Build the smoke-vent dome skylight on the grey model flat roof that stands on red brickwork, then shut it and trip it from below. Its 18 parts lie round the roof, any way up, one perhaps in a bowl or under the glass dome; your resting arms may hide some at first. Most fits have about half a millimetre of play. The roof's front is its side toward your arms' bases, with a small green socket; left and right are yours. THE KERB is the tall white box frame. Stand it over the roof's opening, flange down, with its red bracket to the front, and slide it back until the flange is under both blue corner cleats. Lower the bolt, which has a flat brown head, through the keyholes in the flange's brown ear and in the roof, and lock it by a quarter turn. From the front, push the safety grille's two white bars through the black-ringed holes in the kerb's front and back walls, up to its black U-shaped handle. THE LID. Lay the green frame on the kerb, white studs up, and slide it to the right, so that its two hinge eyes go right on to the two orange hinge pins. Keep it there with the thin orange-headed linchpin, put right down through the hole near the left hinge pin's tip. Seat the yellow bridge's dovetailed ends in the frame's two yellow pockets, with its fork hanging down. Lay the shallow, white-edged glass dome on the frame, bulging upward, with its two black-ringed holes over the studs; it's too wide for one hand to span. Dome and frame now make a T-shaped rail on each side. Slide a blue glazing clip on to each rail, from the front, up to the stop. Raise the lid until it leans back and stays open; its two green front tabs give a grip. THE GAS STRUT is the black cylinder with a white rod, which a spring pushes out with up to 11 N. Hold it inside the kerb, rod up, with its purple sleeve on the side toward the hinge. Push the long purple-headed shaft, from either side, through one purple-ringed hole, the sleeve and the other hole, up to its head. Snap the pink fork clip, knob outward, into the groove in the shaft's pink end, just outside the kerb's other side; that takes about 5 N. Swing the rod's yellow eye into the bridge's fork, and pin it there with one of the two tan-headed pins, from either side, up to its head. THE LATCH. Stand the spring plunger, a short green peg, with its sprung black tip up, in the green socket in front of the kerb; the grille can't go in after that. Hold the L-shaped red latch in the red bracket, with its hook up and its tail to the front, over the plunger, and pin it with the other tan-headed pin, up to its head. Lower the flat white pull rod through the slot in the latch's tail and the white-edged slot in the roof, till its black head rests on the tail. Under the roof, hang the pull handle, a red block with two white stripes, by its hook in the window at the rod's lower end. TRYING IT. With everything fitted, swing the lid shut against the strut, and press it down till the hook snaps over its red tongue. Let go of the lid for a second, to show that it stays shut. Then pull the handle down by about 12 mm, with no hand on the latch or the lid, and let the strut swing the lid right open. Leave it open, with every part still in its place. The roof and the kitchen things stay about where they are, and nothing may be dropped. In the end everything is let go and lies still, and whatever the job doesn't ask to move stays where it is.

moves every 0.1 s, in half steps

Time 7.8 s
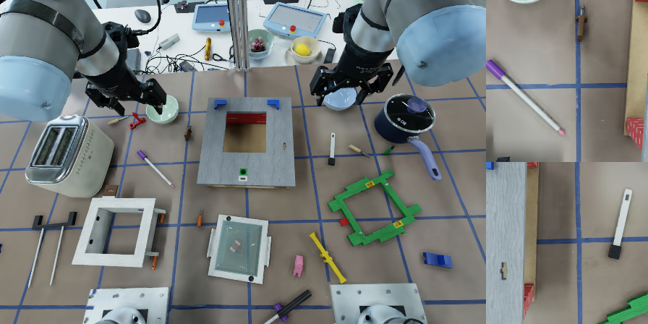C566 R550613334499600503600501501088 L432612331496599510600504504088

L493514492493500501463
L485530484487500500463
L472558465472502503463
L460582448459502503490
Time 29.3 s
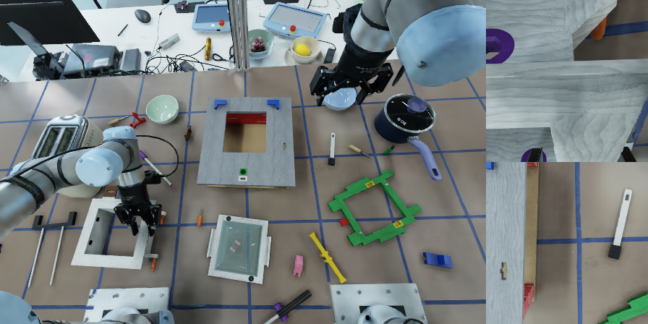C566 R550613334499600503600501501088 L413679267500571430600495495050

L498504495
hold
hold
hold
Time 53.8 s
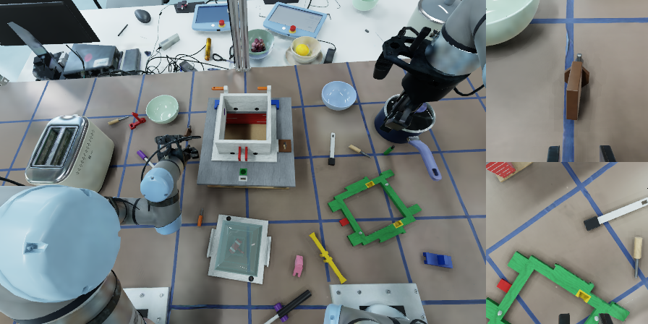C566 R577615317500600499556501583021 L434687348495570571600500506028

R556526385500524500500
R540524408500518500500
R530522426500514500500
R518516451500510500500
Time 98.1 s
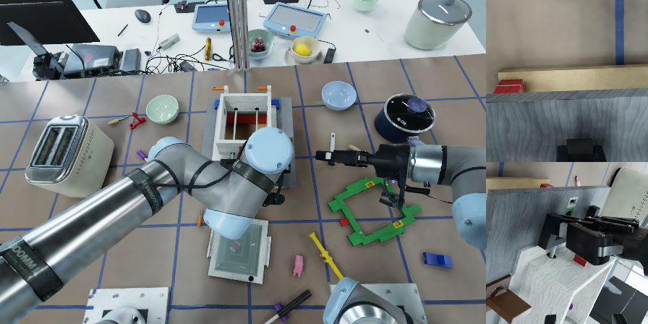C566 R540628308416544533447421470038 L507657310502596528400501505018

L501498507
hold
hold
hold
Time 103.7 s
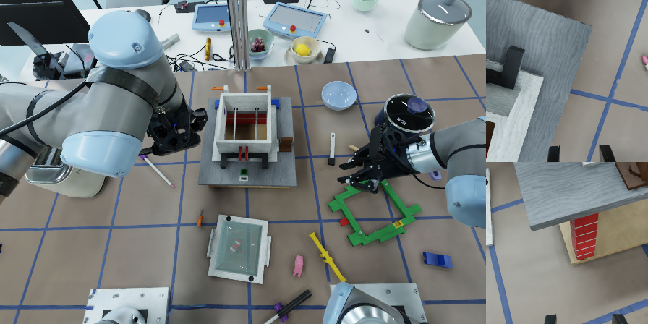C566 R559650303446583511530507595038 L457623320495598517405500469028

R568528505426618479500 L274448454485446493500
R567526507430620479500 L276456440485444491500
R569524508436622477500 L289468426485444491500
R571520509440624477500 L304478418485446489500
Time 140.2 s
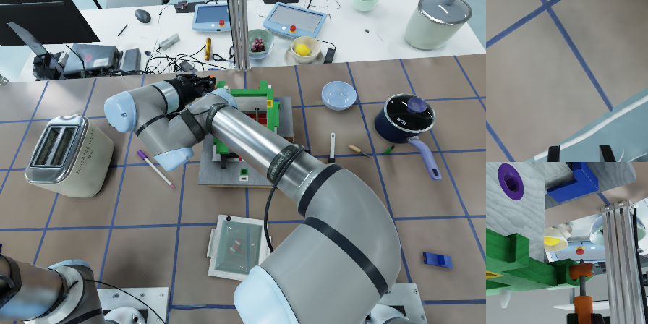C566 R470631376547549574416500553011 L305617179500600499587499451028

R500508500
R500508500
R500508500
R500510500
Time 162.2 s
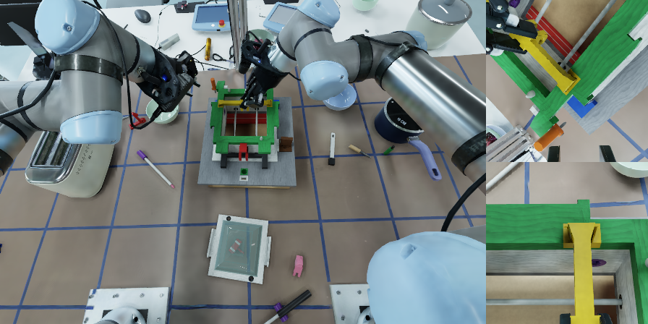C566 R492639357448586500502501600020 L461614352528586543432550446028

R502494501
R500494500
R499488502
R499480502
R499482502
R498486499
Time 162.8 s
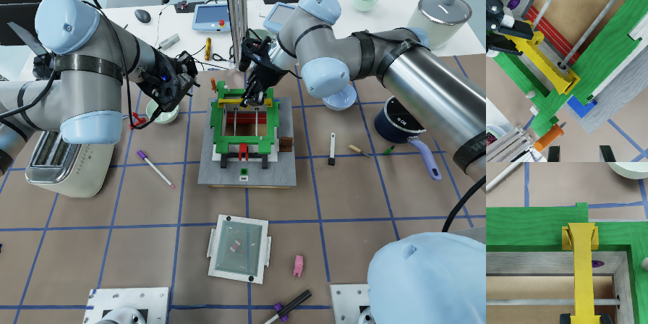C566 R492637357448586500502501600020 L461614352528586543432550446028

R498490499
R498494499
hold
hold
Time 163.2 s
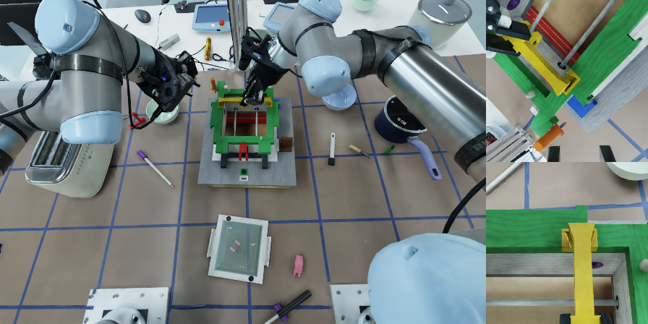C566 R492636358448586501502501600020 L461614352528586543432550446028

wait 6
R501506498
R502512496498498504490
R502512496
R502512496
R503508499
R502506501
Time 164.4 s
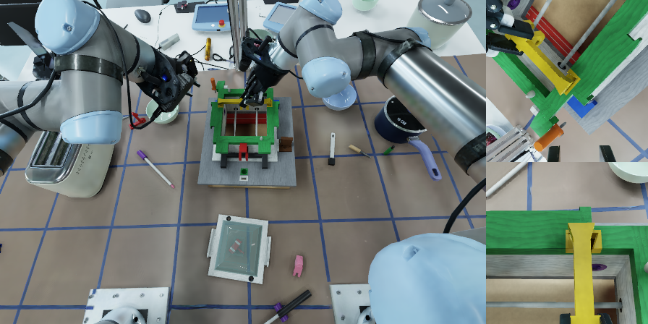C566 R492637357447585500501501600020 L461614352528586543432550446028

R502506501
R502506501
hold
hold
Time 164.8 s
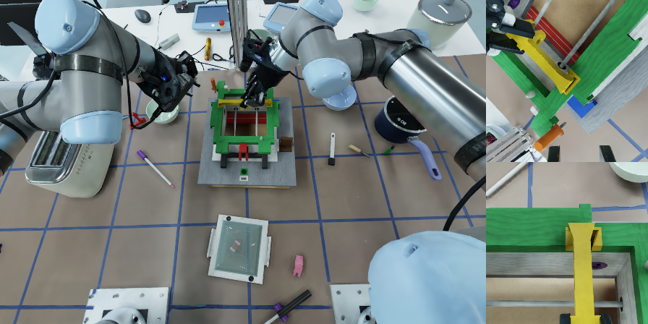C566 R492637357447585499501502600020 L461614352528586543432550446028

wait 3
R500502500
R500504500
R500506500
R498508499
R498506499
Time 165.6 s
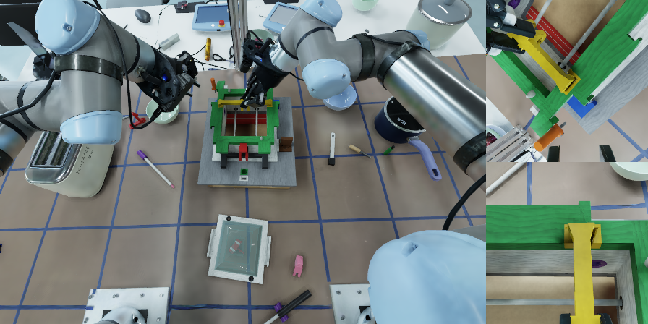C566 R492638357447585500502501600020 L461614352528586543432550446028

R498506499
R498508499
R498508499
R498510499
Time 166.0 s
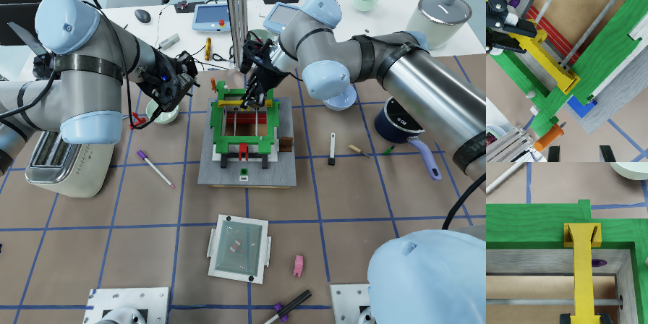C566 R492639357447585500502501600020 L461614352528586543432550446028

R498510499
R500500500
R500500500
hold
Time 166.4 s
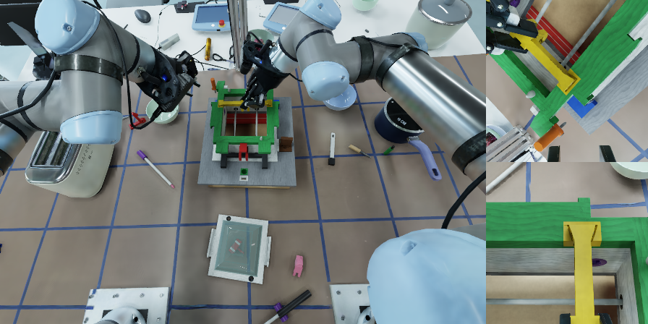C566 R492639357447585500502501600020 L461614352528586543432550446028

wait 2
R499500502
R499502502
R499504502
R499506502
R499508502
R500500500
hold
R501500498
hold
R500500496
R500502496
R500502496
R500504496
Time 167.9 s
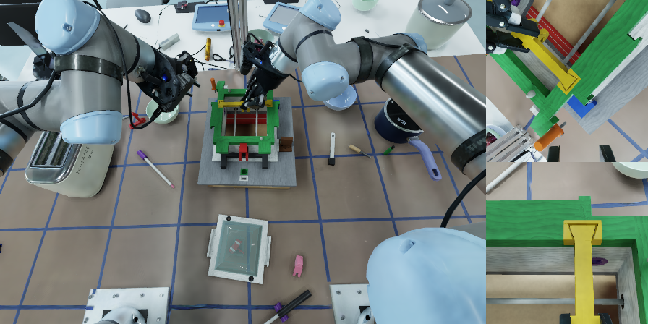C566 R492640357447585499501502600020 L461614352528586543432550446028

R500506496
R499508497
R499508497
R499508497
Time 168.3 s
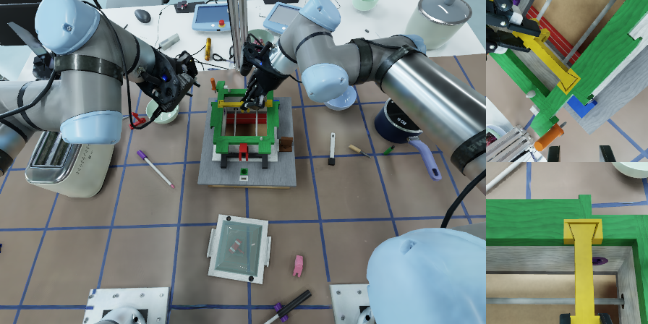C566 R492640357447585500501501600020 L461614352528586543432550446028

R499508497
R499510497
R499512497
R500500500
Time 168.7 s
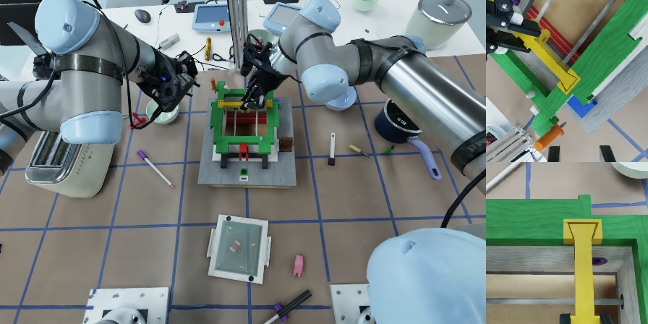C566 R492640357447585500501501600020 L461614352528586543432550446028

hold
R501498498
R501496498
hold
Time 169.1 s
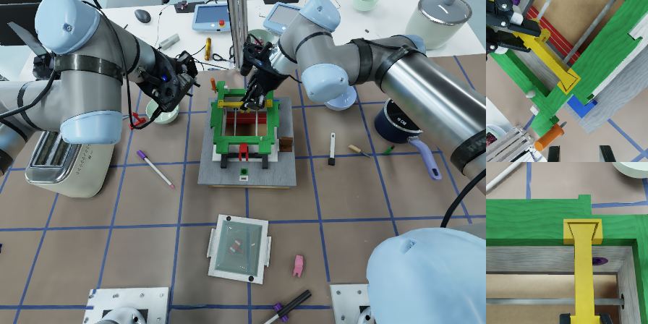C566 R492640357447585500501501600020 L461614352528586543432550446028

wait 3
R500498500
R500500500
R500502500
R500504500
R500506500
R500508500
R500510500
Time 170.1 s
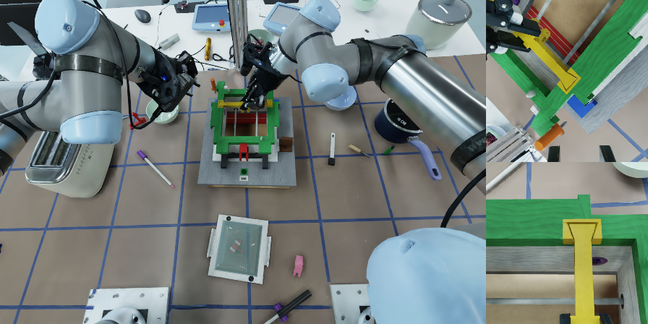C566 R492640357447585500501501600020 L461614352528586543432550446028

R500512500
R500500500
hold
R501498498
R501498498
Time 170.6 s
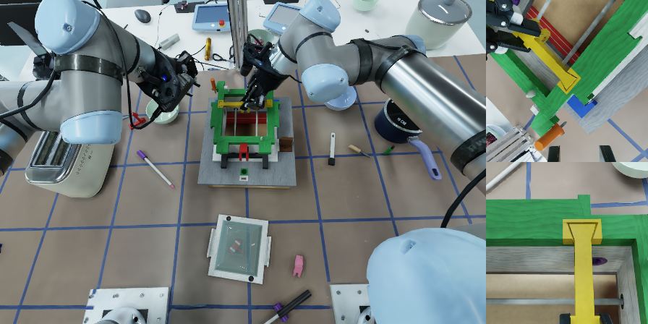C566 R492640357447585500501501600020 L461614352528586543432550446028

hold
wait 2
R501490498
R501482498
R500478500
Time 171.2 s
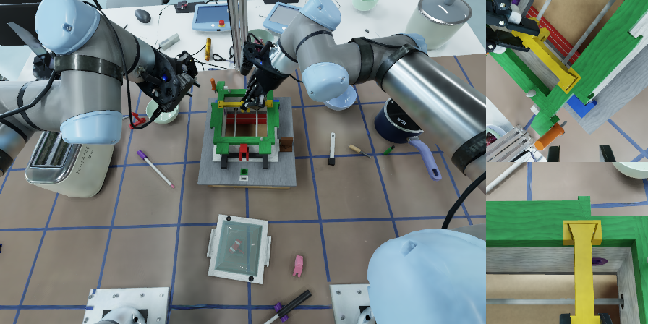C566 R492639357447585499501502600020 L461614352528586543432550446028

R500474500
R500480500
R500486500
R501492498
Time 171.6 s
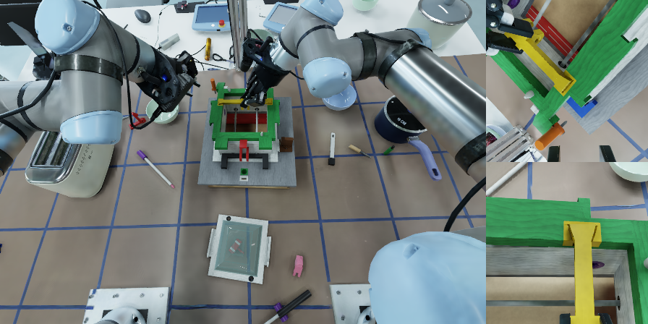C566 R493637357447585500501501600020 L461614352528586543432550446028

R501496498
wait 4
R499502497
R500506496502498501490
R500506496
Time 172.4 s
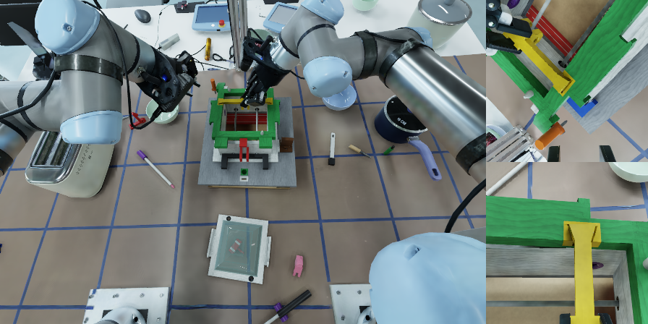C566 R493637357447585500502501600020 L461614352528586543432550446028

R500506496
R500506496
R500504496
R499504497
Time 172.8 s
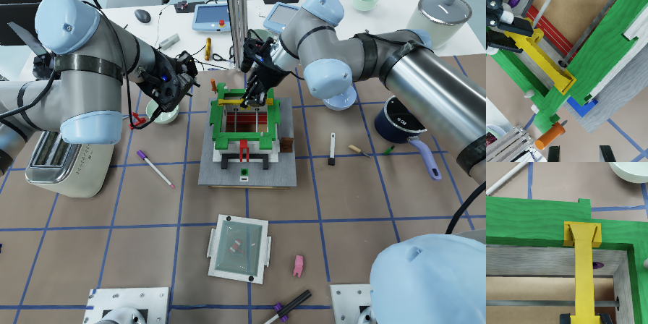C566 R493637357447585500501500600020 L461614352528586543432550446028

R499504497
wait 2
R499502497
R499500497
R501502498
R501504498
R501506498
R499508497
R499510497
R499512497
R499512497
R501512498
R501514498
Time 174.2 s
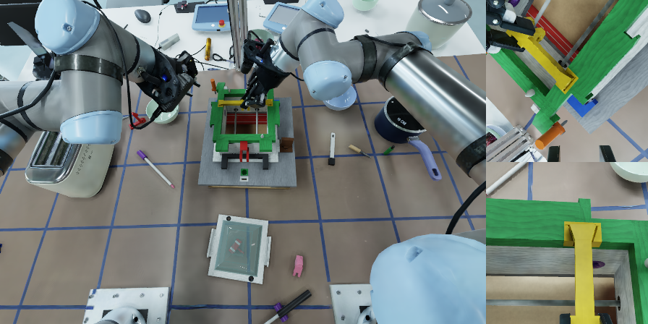C566 R493638357447585500501500600020 L461614352528586543432550446028

R500514500
R500514500
R500514500
R500516500
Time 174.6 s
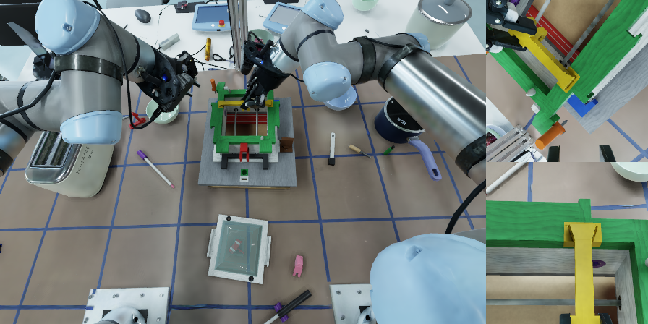C566 R493638357447585500501500600020 L461614352528586543432550446028

R500516500
R500516500
R500516500
R500516500
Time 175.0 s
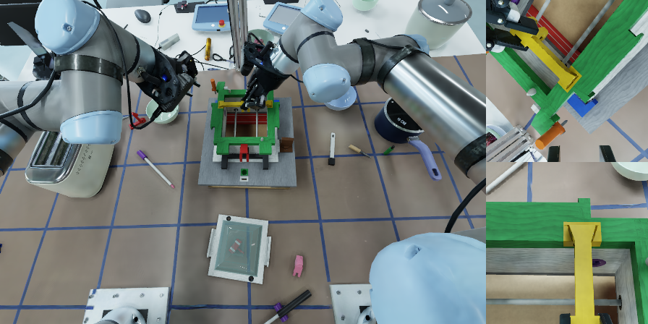C566 R493639357447585500501500600020 L461614352528586543432550446028

R500516500
R500516500
R500514500
R500500500
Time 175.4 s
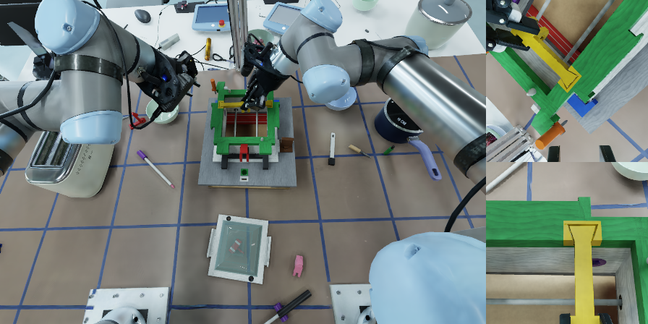C566 R493640357447585500501500600020 L461614352528586543432550446028

hold
R501498498
hold
hold
hold
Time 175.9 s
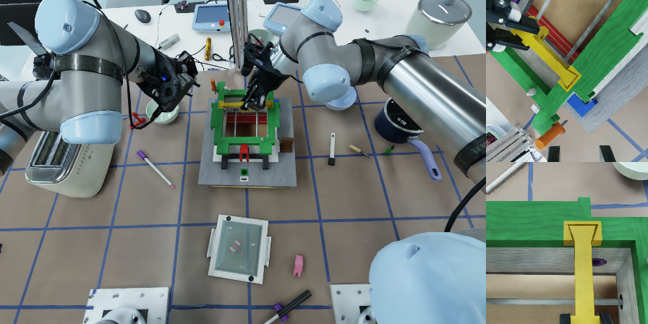C566 R493640356447585500501500600020 L461614352528586543432550446028

hold
R500502500
R500504500
R498506499
R498508499
R498510499
R498512499
R498512499
R498514499
R500500500
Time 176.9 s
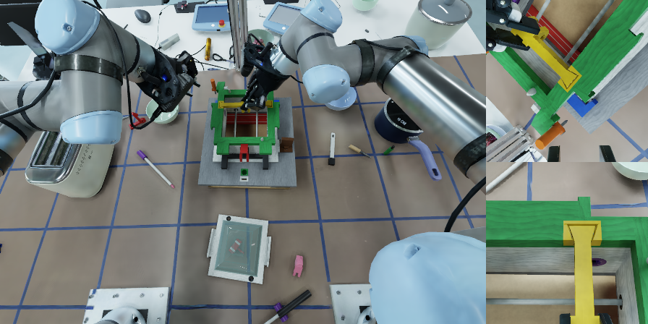C566 R493640357447585500501500600020 L461614352528586543432550446028

hold
hold
hold
hold
hold
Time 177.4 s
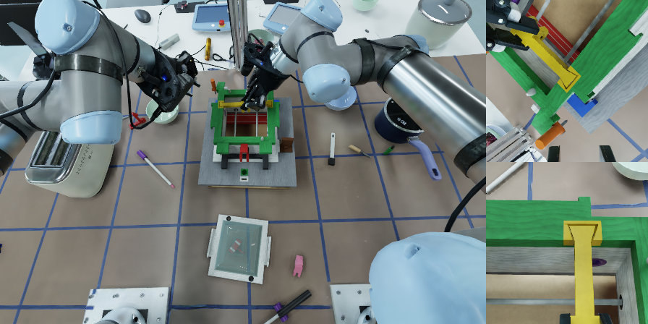C566 R493639356447585500501501600020 L461614352528586543432550446028

hold
hold
R500506500
R501508498
R499510497
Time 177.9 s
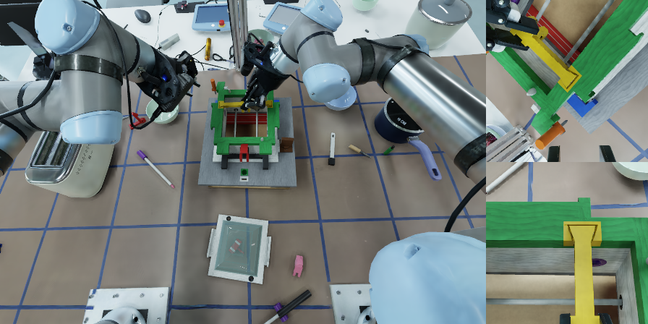C566 R493639356447585500501500600020 L461614352528586543432550446028

R499510497
R499510497
R499510497
R500500500
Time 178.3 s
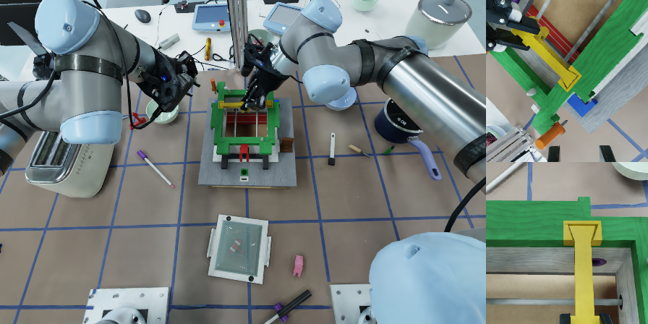C566 R493640356447585500501500600020 L461614352528586543432550446028

hold
hold
hold
hold
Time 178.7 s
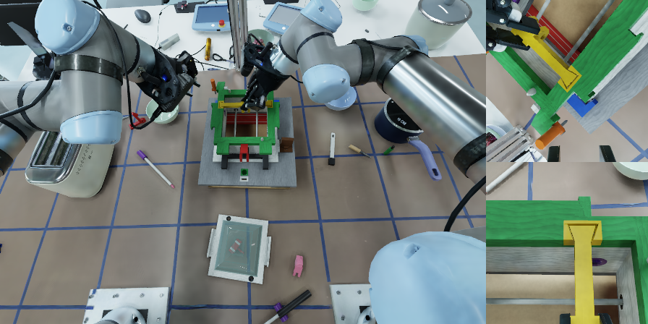C566 R493640356447585500501501600020 L461614352528586543432550446028

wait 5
R501504498
R501504498
R502506496
R502508496
R502510496
R500500500
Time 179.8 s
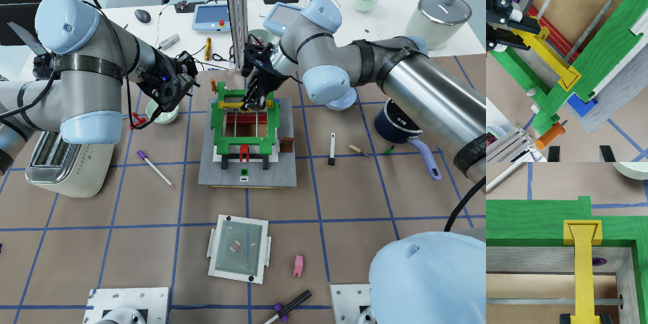C566 R493640356447585500501500600020 L461614352528586543432550446028

R500500500
hold
hold
hold
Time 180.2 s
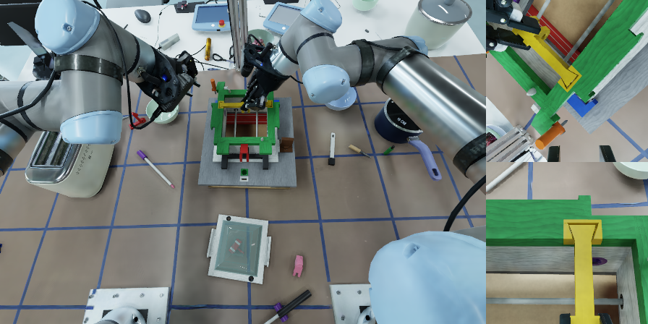C566 R493640356447585500501501600020 L461614352528586543432550446028

hold
R501500498
R502502496
R500502496
R500504496
R500506496
R500508496
R500500500
hold
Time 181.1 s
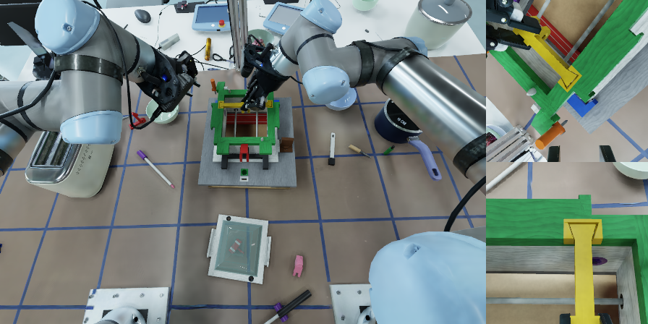C566 R493640356447585500501500600020 L461614352528586543432550446028

hold
hold
hold
hold
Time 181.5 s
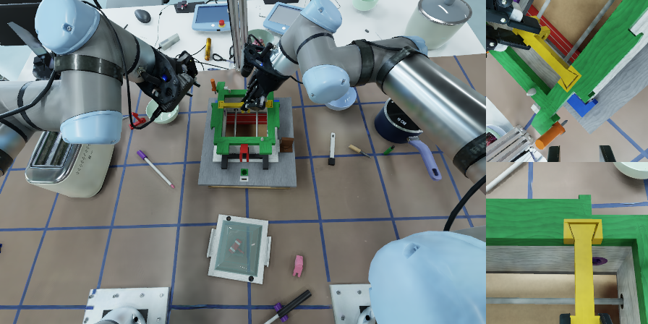C566 R493640356447585500501501600020 L461614352528586543432550446028

hold
R500500500500500500514 L514498489497504501500
R500500500500500500510 L529494480496508503500
R500500500500500500510 L558502456493514506500
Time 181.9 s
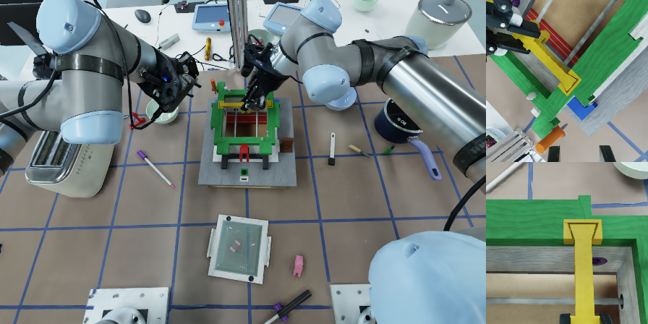C566 R493640356447585500501501600023 L462614351529586542431549446028

R500500500500500500510 L581508436489522508500
R509486500500500500505 L607522407485530513500
R518472499 L628534381483536518500
R533450500 L639546357481542522500
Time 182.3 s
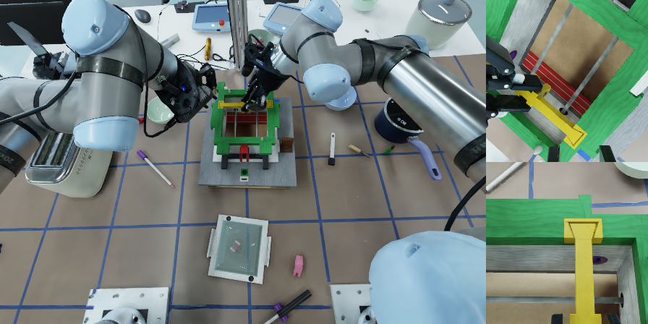C566 R493640356447585499501501600030 L472616343529589535425544451028

R544428501 L645556340480546524500
R569426494502504496500 L640566327482548525500
R589430489502508492500 L634576317481550526500
R623438473500514485500 L621584311481552526500
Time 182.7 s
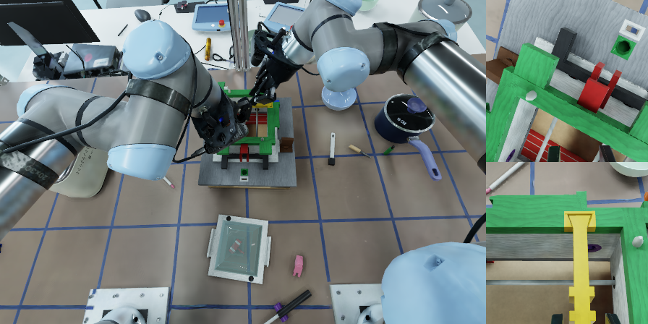C566 R501631356448585501502501600030 L491624321525595521411531465028

R650446462499518479500 L610590306482552529500
R676454443497524474500 L596596302482552529500
R694460429496526471500 L585600299484552530500
R703464414495530469500 L570604307487550529500
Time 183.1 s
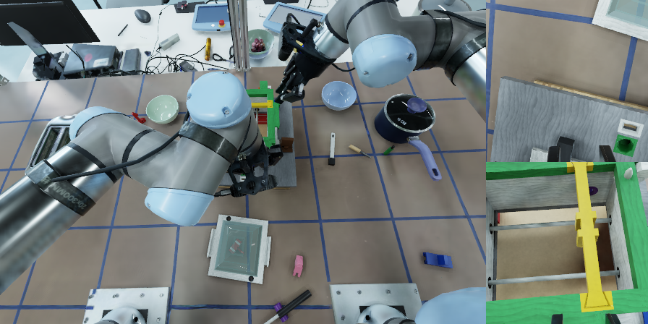C566 R518626352455589504509501600030 L503633301518598511404520481028

R707468402494530466500 L557604317487548527500
R704472388492532465500 L542598334488544525500
R700474379490532464500 L532592350492540523500
R694478367490532464500 L521582373493534521500
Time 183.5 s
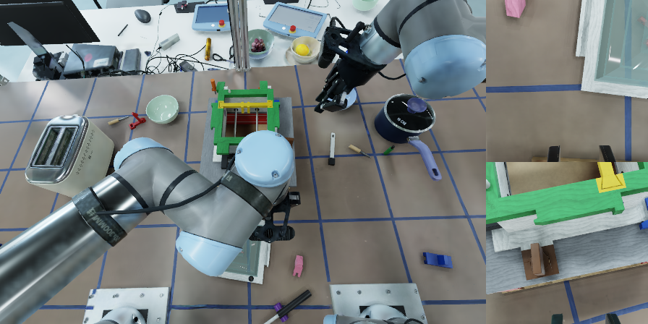C566 R545621338471595506524501597030 L510646278507600503400507502028

R687480360490532464500 L515574392494530517500
R671484359489532466500 L509562418496524514500
R656488359488530468500 L506554439498518510500
R635492366489528471500 L503538460497512505500
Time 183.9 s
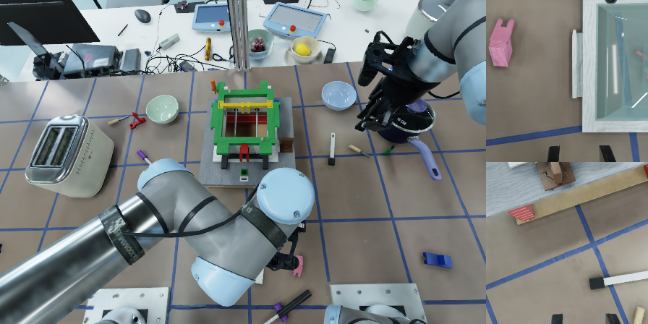C566 R567619322486599505536501593030 L511654267502600500401502512028

R618494374490524473500 L502526477498506504500
R597496391490520478500 L500516487
R582498404493518481500 L501510494
R562500423493514486500 L499506497
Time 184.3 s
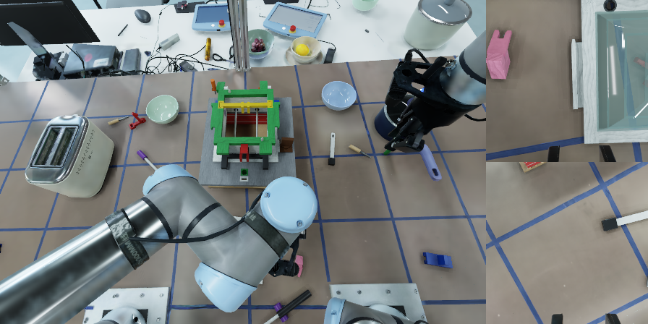C566 R578618310495600502544500590030 L511656265501600500401501514028

R549500437494512489500 L498504499
R531502457497508492500
R519502474498506495500
R509502485
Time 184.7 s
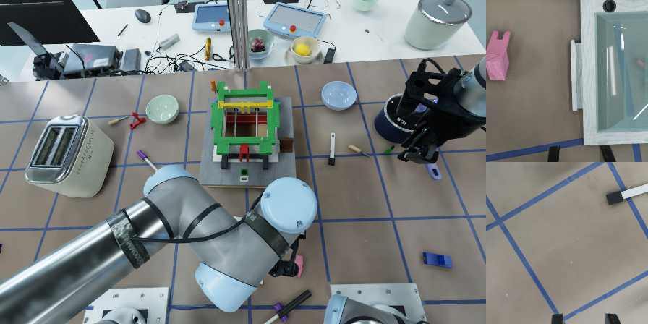C566 R584618303500600500548500588030 L511657264500600500401500514028

R504502491
R503502495
R502502496
hold
